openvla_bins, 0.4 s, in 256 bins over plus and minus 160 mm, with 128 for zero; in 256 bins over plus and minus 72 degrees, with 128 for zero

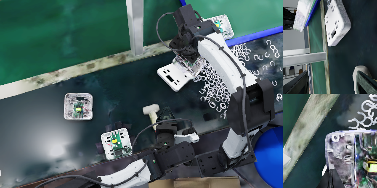R 140 -149 1007, -10 6 99, 76 65 4, 2. L 87 70 964, 9 -79 61, 4 61 79, 56. Camera 1047, 0 -25 -97

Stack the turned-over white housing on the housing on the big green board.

178 82 140 142 128 90 0 123 134 129 96 155 94 145
